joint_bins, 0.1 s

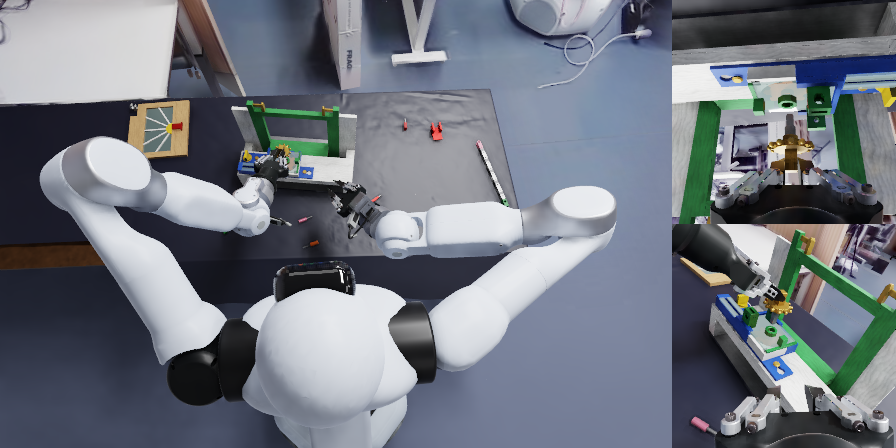R joints 29 32 -88 137 80 -17 42, 439 -41 174, 72 43 -54, 64 -71 29, 25. L joints 115 70 -50 -122 46 40 32, 560 92 183, 84 -22 -49, 25 97 -1, 13. Camera -28 -21 1167, 34 -2 -94, -9 -100 -1

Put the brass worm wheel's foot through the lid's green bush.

128 128 128 128 128 128 128 71 133 123 124 129 136 125 134 0
